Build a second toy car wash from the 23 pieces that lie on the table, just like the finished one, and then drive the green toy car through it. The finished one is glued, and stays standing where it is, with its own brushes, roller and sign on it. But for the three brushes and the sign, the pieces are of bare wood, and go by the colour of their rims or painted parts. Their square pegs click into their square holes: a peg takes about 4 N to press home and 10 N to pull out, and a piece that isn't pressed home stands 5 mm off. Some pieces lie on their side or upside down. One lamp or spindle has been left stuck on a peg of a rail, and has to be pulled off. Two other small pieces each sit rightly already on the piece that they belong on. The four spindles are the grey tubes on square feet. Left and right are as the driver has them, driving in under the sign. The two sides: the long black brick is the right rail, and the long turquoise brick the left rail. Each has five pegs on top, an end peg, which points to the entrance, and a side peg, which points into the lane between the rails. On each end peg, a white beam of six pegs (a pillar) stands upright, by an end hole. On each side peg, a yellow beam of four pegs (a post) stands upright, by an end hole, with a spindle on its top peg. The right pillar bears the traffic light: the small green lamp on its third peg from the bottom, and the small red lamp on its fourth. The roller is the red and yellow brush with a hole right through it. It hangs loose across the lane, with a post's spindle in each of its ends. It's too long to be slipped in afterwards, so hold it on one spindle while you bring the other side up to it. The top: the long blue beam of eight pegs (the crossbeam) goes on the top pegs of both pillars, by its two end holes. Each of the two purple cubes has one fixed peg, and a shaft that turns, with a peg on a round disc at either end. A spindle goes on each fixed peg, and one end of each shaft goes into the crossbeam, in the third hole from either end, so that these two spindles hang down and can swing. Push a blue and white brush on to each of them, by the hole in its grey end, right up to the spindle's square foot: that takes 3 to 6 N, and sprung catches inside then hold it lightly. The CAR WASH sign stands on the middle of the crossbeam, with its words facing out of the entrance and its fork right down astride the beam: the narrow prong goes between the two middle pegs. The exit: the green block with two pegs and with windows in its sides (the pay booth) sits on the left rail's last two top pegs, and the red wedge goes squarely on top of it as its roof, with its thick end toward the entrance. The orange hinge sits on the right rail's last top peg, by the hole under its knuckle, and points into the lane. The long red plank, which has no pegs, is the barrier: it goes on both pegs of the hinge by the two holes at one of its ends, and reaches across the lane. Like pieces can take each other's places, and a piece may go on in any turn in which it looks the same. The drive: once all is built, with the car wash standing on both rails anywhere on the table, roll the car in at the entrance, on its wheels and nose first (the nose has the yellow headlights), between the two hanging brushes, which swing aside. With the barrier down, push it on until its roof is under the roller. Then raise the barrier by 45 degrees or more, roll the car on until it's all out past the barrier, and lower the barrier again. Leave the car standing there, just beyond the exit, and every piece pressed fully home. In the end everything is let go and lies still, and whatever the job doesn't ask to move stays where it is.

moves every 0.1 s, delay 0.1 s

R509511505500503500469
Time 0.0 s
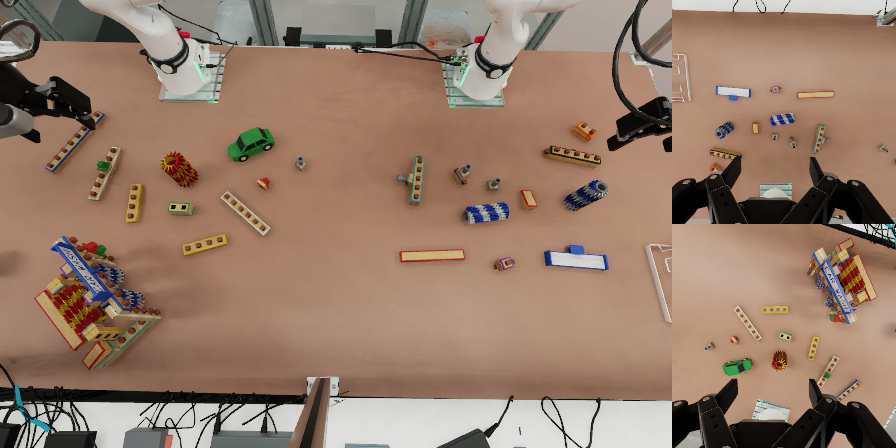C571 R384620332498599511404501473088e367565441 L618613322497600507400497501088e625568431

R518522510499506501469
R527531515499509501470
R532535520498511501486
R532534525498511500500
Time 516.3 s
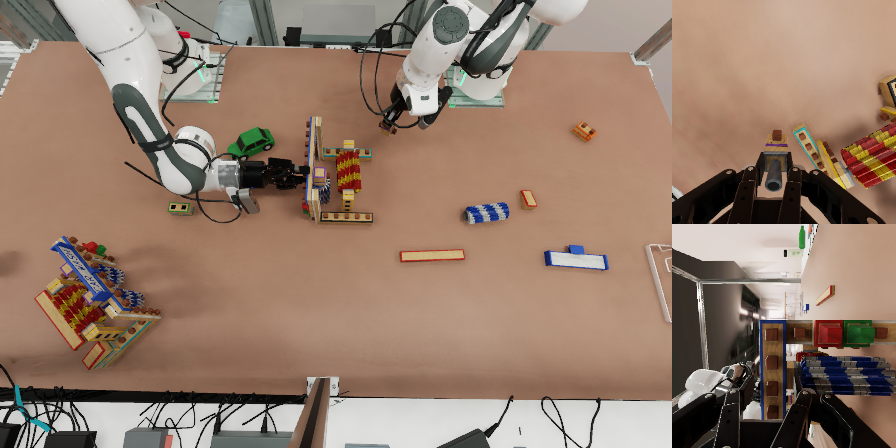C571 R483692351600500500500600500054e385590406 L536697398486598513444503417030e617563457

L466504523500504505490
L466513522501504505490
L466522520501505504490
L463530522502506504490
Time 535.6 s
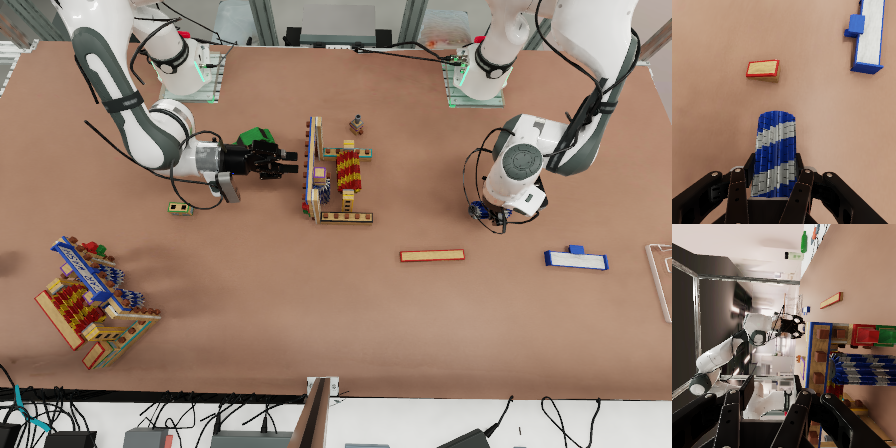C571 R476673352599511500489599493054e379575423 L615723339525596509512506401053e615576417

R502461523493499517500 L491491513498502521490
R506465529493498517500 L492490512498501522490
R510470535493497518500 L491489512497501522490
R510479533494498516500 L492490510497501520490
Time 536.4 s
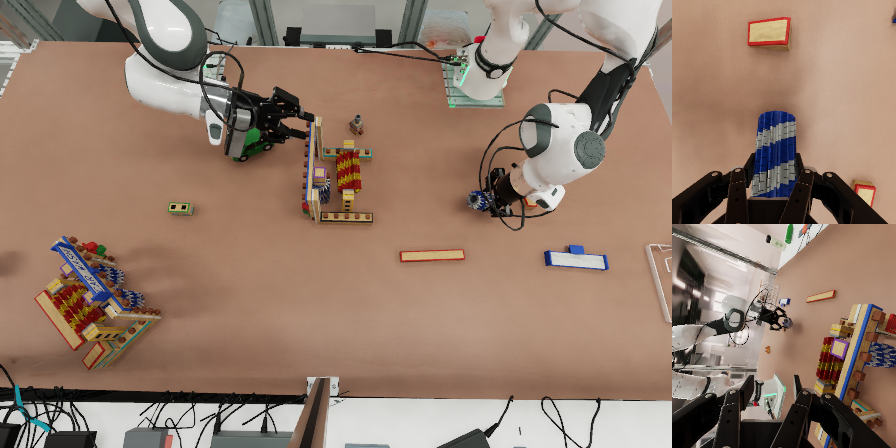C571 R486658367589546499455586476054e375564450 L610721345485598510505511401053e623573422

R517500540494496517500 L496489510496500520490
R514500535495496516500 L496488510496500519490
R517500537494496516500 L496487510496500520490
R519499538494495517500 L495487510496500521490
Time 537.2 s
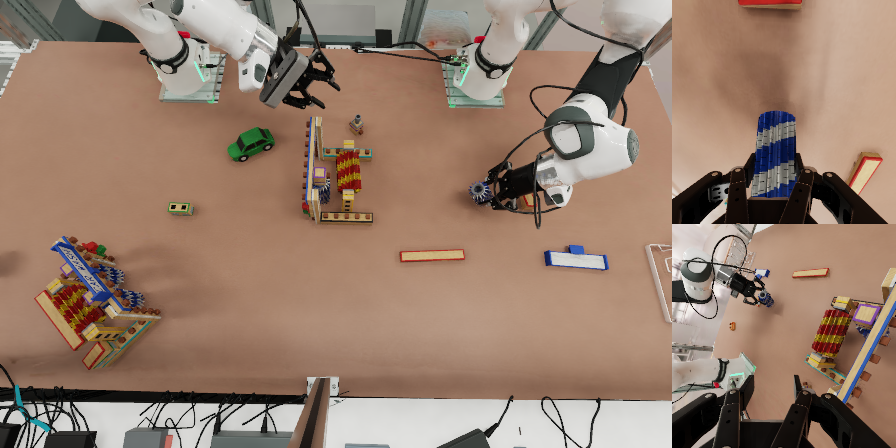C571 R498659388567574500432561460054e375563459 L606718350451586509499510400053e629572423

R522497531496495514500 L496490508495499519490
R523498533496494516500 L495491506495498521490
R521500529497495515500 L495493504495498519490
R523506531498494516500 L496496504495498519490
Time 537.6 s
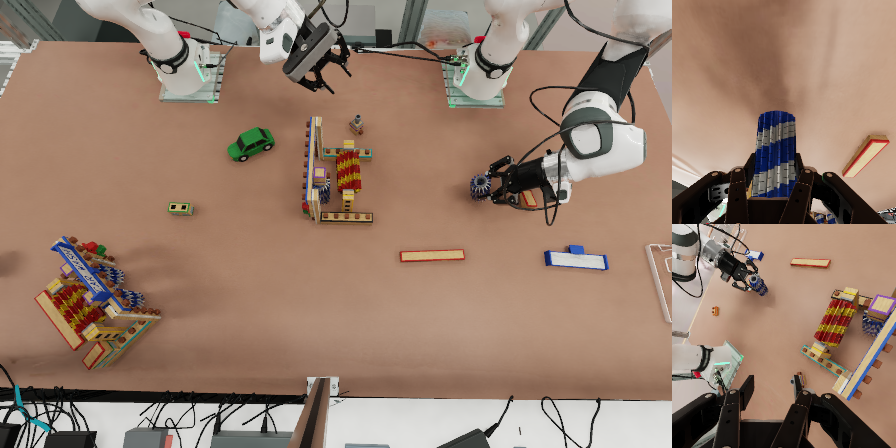C571 R504658399554584497425547453054e377563461 L604715353435576508497508400053e633573422

R524513530499493518500 L496496503495498520490
R521516523501493516500 L496496500495497519490
R521525519501493517500 L497500497494497520490
R519534515501492518500 L498504494494496521490
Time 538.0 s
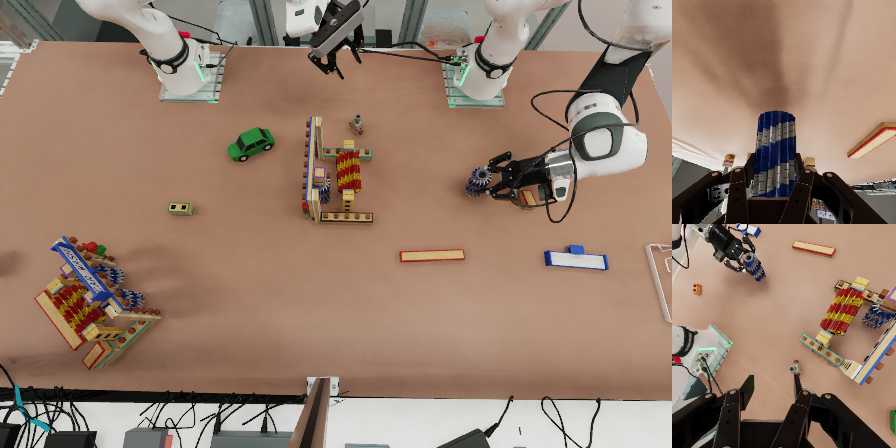C571 R509662410538592497423530444054e382565457 L602714357422561508494506400053e638576419

R516534511501494517500 L499506492494496519490
R515541509502493517500 L501513490495496514490
R513545507502493519500 L502517488495496509490
R510542505502493517500 L502516486496496505490
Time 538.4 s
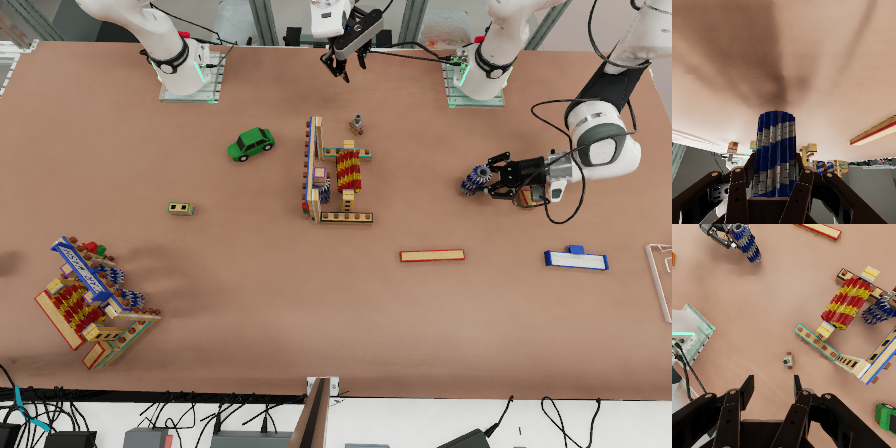C571 R512671413524597497423517439054e388568449 L602717359415552507494504400053e642579414

R510544504502493518500 L501511486496496503490
R509547503502493519500 L502507487496496502490
R507543501502494518500 L502503487495496502490
R508546502502496513500 L502503488495496502490
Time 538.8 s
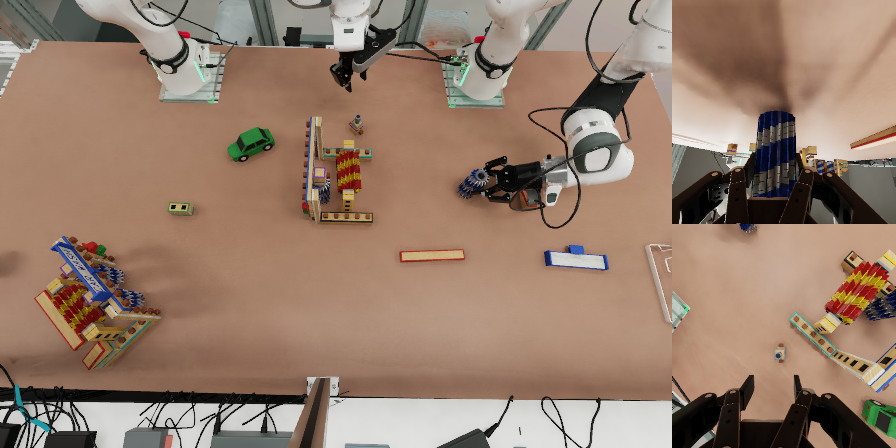C571 R513683415508600499426505433054e398573440 L601720358414551508493504400053e643582411

R508549502501498509500 L502503489496495502490
R506549501501499506500 L502504489496495502490
R504540501500500505500 L502504489496495502490
R505535500500500503500 L503503489496496501490
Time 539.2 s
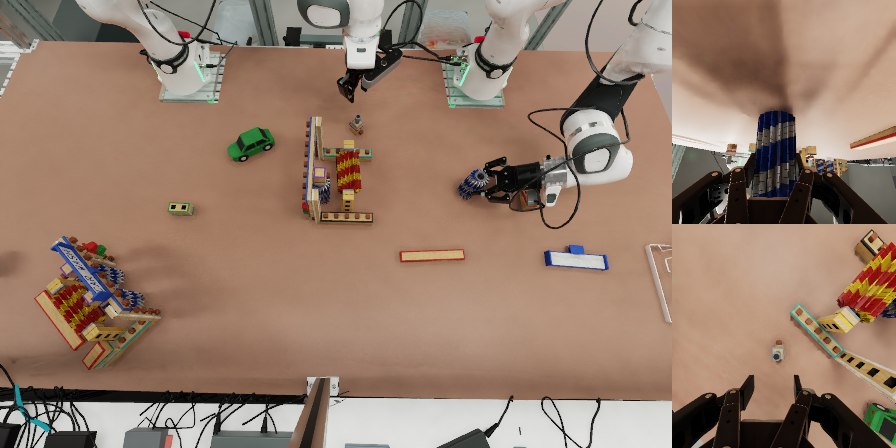C571 R515695417502600501428502431054e405579435 L601721358414550507494504400053e644583410

R504530499 L503502489496496501490
R504527499 L503502489496496501490
R503525499 L503503490496496501490
R502521499 L503503492497496501490
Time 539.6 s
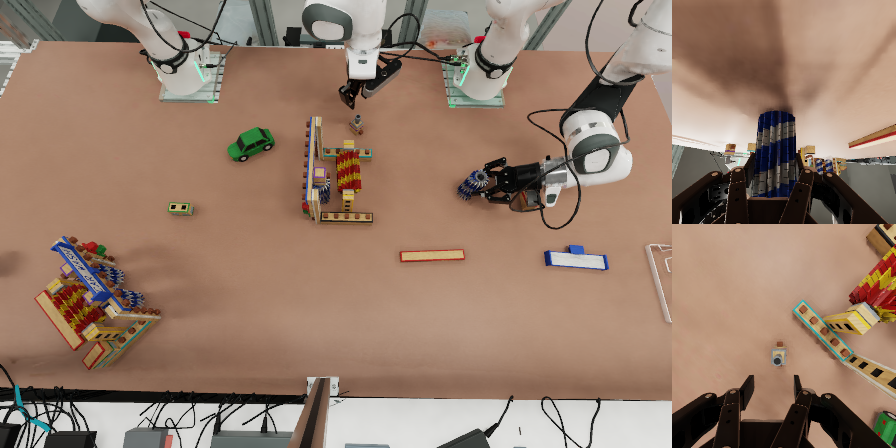C571 R515702417501600501428502431054e408582434 L601720357413550505495502400053e644583410

R502519498 L504503494498497500490
R501517497 L503502497
R501517497 L502502498
R501517497 L501502499
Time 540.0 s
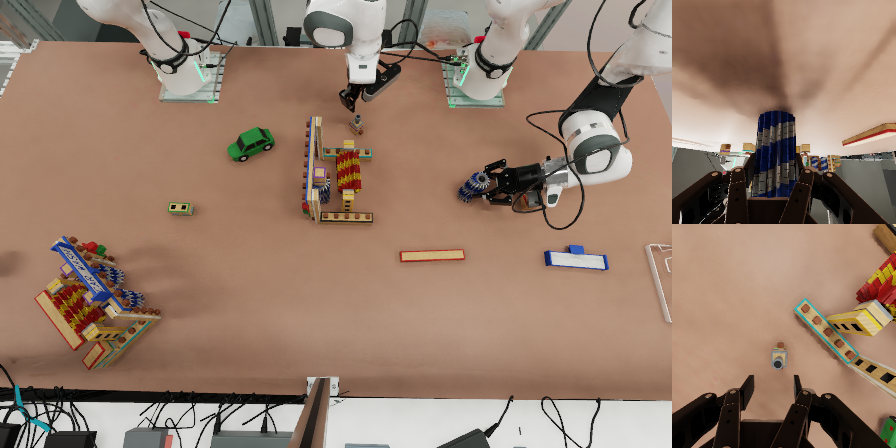C571 R516705417501600501428502431054e410584433 L602721355413549502497500400053e644583410

R501518497 L501502500
R500516498 L501502500
R500514498 L501502500
R500511498 L501502500
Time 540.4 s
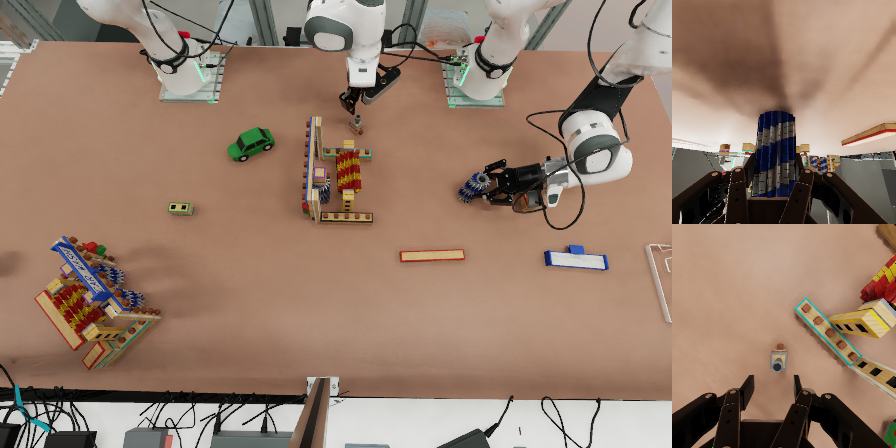C571 R516708417501600501428502431054e411584432 L602721355413549502498500400053e644583410

R500509497 L501502500
R500508497 L501502500
R500508497 L501502500
R500507498 L501502500
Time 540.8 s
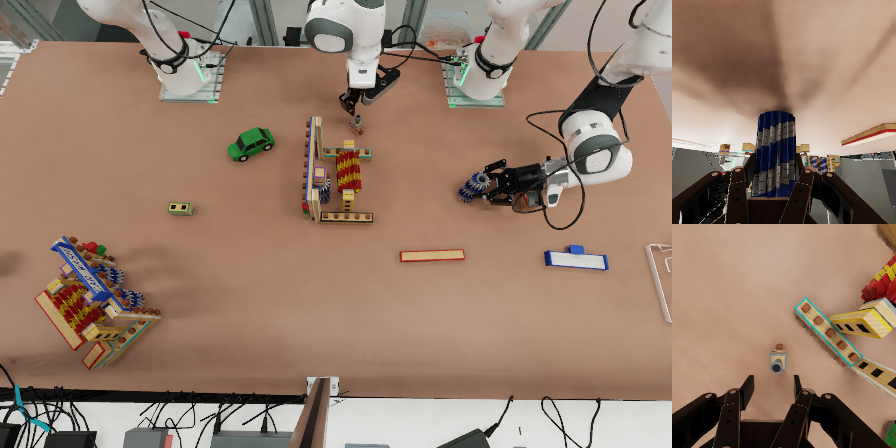C571 R516709417501600501428501431054e411585432 L602721355413549502498500400053e644583410

R501505499 L501502500
R501502499 L501502500
L501502500
L501502500
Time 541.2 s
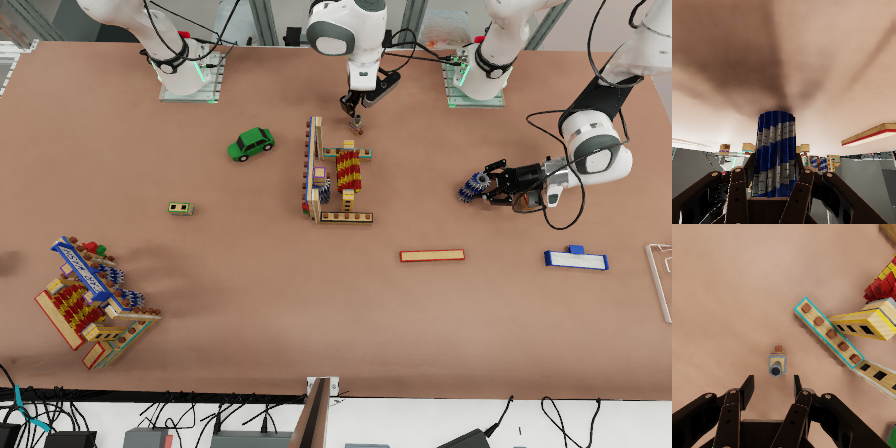C571 R516711417500600500428501431054e412586432 L602721355413549502498500400053e644583410

R498498500 L501502500
R498499501 L501502500
R497499501 L501502500
R498499501 L501502500
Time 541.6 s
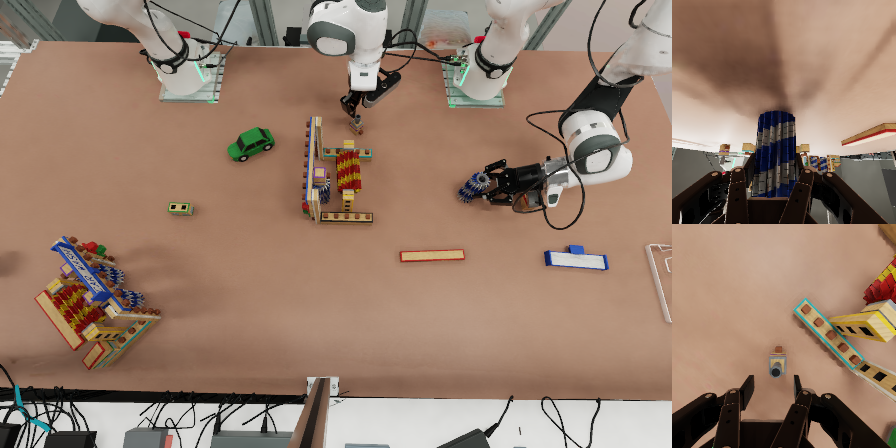C571 R516710417500600500427500431054e413586432 L602721355413549502498500400053e644583410

R498499501 L501502500
L501502500
L501502500
L501502500
L501502500
L501502500
L501502500
L501502500
L501502500
L501502500
L501502500
L501502500500500499527
L501502500500500499527
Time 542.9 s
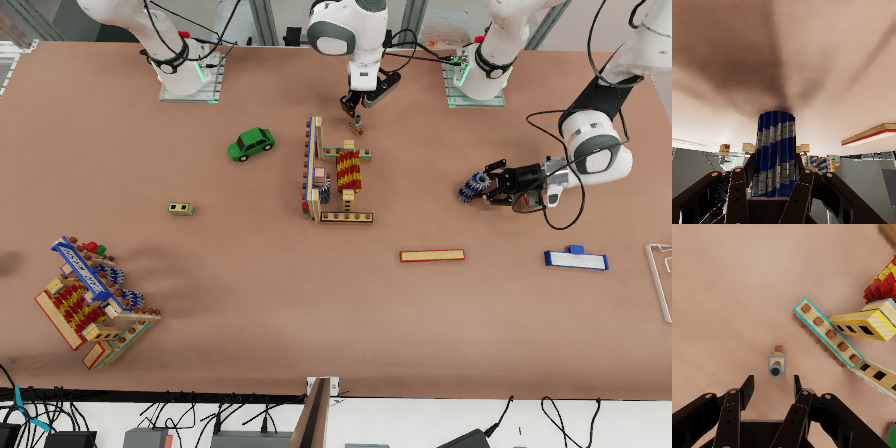C571 R516710417500600500428500431054e413586432 L602721355413549502498500400053e644583410

L501502500500500499527
L499501501500500500521
L497497502500501501508
L496497502
